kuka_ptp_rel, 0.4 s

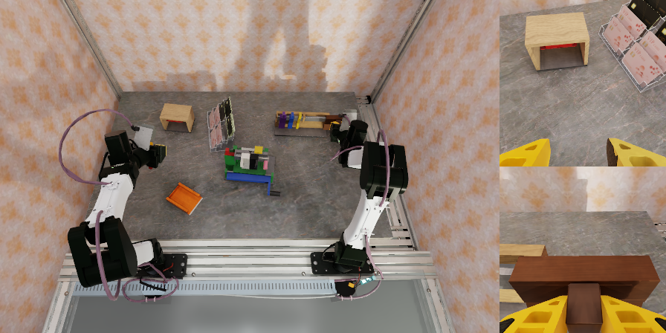R joints -10 116 54 41 -9 -3, 522 -364 86, 93 0 -36, 0 -100 0, 20. L joints 17 70 43 -11 24 16, 360 318 171, 79 -23 -57, -27 -96 1, 37. Camera -164 10 953, 49 -1 -87, -1 -100 1

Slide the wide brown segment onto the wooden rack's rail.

R: PTP_REL {A1 0.98, A2 0.12, A3 -0.13, A4 0.29, A5 0.84, A6 0.26}
R: GRIP(16.6)
L: GRIP(37.8)
